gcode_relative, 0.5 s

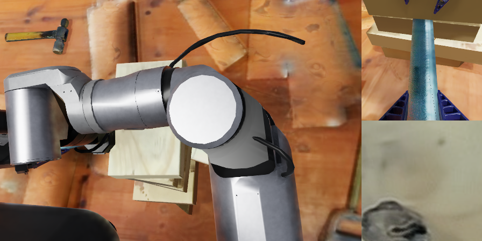R 339 94 193, 26 -10 -96, -97 -4 -25, 49. L 302 238 156, 23 -86 -46, -97 -26 0, 34. Camera 145 -209 891, 27 23 -94, 7 -97 -22

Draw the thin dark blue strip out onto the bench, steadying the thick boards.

T1 G91 G1 X-0.1 Y-0.3 Z-0.3 A0.2 B0.0 C0.1 S49.1
T2 G91 G1 X-2.2 Y52.8 Z1.4 A0.0 B0.0 C0.0 S0.0
